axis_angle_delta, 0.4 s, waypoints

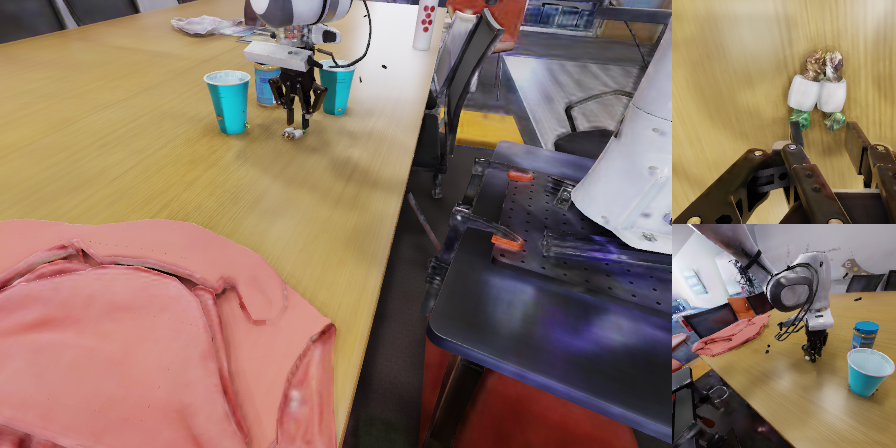R 616 -160 26, -1 0 -100, 100 -3 -1, 37. Camera 189 584 378, 31 -74 -60, -90 -43 5

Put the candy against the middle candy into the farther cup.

position: 0.7 -0.4 -0.6; rotation: -0.20 -0.57 -0.80 0.8; gripper: 3.6
